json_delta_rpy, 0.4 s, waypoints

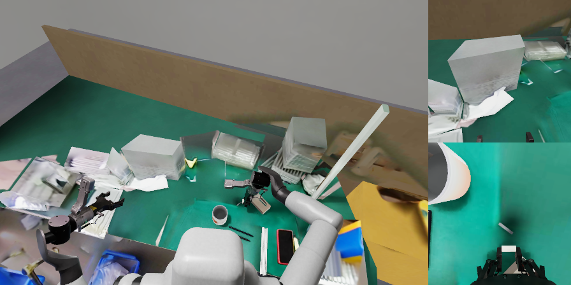R 469 -172 50, 3 17 -99, 99 -16 0, 21. L 358 429 283, 75 -32 -58, -37 -93 3, 71. Camera -59 -8 1217, 62 1 -78, 3 -100 1

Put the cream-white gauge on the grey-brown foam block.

{"right": {"position": {"x": 24.3, "y": -77.5, "z": -1.1}, "rotation": {"roll": 0.1, "pitch": -0.1, "yaw": -0.1}, "grip": 0.12}}
